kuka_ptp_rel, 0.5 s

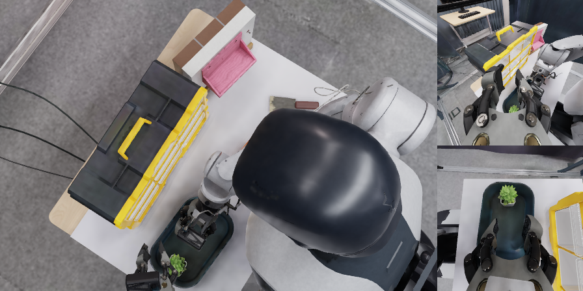R joints -73 -79 33 -90 -80 -34 37, 225 167 115, 0 76 -65, 100 0 0, 53. L joints 131 -69 -121 -133 53 -57 -13, 267 222 364, 62 -74 -24, -77 -64 -1, 22. Camera 163 116 1601, 8 -13 -99, -85 -53 0

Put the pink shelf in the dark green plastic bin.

R: PTP_REL {A1 -13.63, A2 18.13, A3 14.88, A4 -22.98, A5 6.97, A6 5.21, A7 4.32}
R: GRIP(28.4)
L: GRIP(22.0)
